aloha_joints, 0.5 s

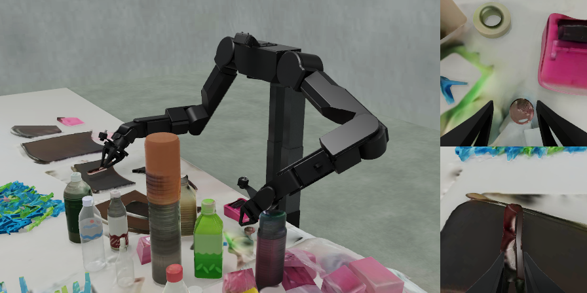R joints -17 27 2 -71 -27 23 42, 643 -351 56, 71 20 -67, 26 -96 0, 21. L joints 11 -68 -45 94 33 -40 -13, 403 314 49, 21 -56 -80, -94 -34 -2, 50. Torso joints 60. Base. Camera 1196 1435 800, -49 -80 -34, -85 53 0
[0.200, -1.185, -0.788, 1.640, 0.582, -0.703, -0.234, 0.50, -0.305, 0.478, 0.026, -1.236, -0.465, 0.396, 0.735, 0.21, 0.060, 0.000, 0.000, 0.000]

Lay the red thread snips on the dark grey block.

[0.180, -1.159, -0.802, 1.601, 0.528, -0.697, -0.193, 0.52, -0.309, 0.469, 0.027, -1.182, -0.437, 0.404, 0.672, 0.10, 0.060, 0.000, 0.000, 0.000]
